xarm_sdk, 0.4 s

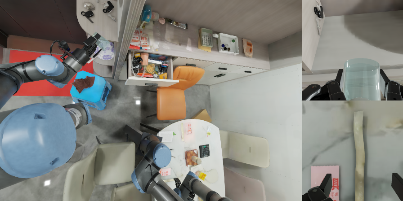R -293 -704 76, 4 -11 -99, -96 -29 0, 87. L 497 235 406, 96 -28 0, -2 -7 100, 54. Camera 143 60 1086, 19 -30 -94, 29 -89 34
right.set_servo_cartesian([-292.5, -703.6, 76.5, -179.7, -6.9, -72.9])
right.set_gripper_position(843)
left.set_servo_cartesian([496.6, 234.7, 406.0, 89.9, -4.4, 73.7])
left.set_gripper_position(520)

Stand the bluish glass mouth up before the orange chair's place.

right.set_gripper_position(850)
left.set_servo_cartesian([499.3, 181.7, 403.9, 89.9, 8.6, 67.5])
left.set_gripper_position(313)
